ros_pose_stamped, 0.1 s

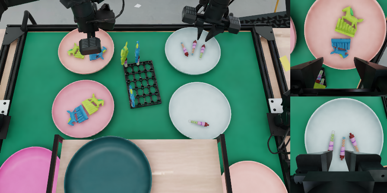R 288 -218 68, -25 18 -95, 15 98 14, 24. L 263 154 79, -4 -3 -100, 99 15 -4, 67. Camera -220 -14 749, 39 -1 -92, -1 -100 0
right_pose: {position: {x: 0.2877, y: -0.2181, z: 0.0680}, orientation: {x: -0.068, y: -0.986, z: -0.081, w: 0.130}}
right_gripper: {position: 0.0242}
left_pose: {position: {x: 0.2634, y: 0.1540, z: 0.0788}, orientation: {x: -0.651, y: -0.758, z: 0.023, w: 0.006}}
left_gripper: {position: 0.0670}

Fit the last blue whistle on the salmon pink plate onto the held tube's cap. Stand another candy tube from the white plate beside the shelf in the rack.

right_pose: {position: {x: 0.2888, y: -0.2226, z: 0.0657}, orientation: {x: -0.087, y: -0.983, z: -0.069, w: 0.146}}
right_gripper: {position: 0.0244}
left_pose: {position: {x: 0.2644, y: 0.1560, z: 0.0738}, orientation: {x: -0.648, y: -0.761, z: 0.004, w: 0.019}}
left_gripper: {position: 0.0682}
